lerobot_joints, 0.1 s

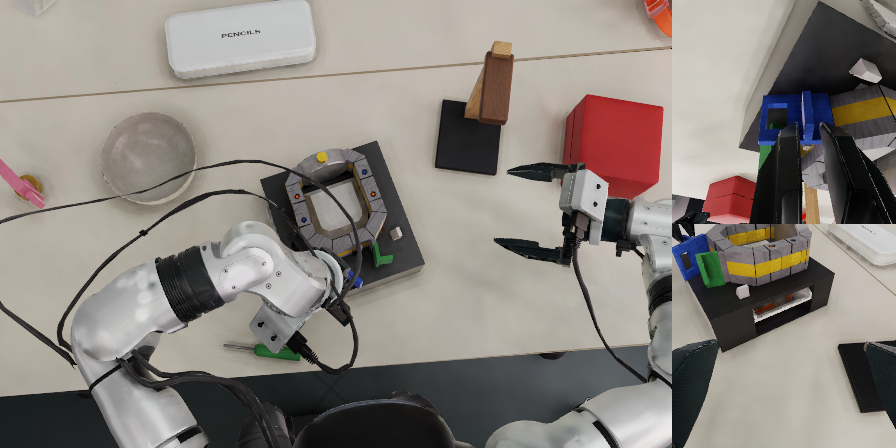R joints -53 -79 77 35 90 -31 76, 291 -211 111, 33 89 -31, 94 -35 -1, 82. L joints -94 44 -68 -10 34 -62 -57, 239 7 103, 21 -24 -95, 77 64 0, 12. Camera 93 22 938, 24 -3 -97, -12 -99 0
{"right_j1.pos": -52.9, "right_j2.pos": -79.0, "right_j3.pos": 77.5, "right_j4.pos": 35.4, "right_j5.pos": 90.4, "right_j6.pos": -31.3, "right_j7.pos": 76.2, "right_grip.pos": 100, "left_j1.pos": -94.2, "left_j2.pos": 44.4, "left_j3.pos": -68.2, "left_j4.pos": -10.2, "left_j5.pos": 33.9, "left_j6.pos": -62.4, "left_j7.pos": -57.2, "left_grip.pos": 15}

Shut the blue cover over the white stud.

{"right_j1.pos": -52.9, "right_j2.pos": -79.0, "right_j3.pos": 77.5, "right_j4.pos": 35.4, "right_j5.pos": 90.4, "right_j6.pos": -31.3, "right_j7.pos": 76.2, "right_grip.pos": 100, "left_j1.pos": -92.6, "left_j2.pos": 44.2, "left_j3.pos": -67.8, "left_j4.pos": -10.7, "left_j5.pos": 36.3, "left_j6.pos": -62.4, "left_j7.pos": -56.3, "left_grip.pos": 16}
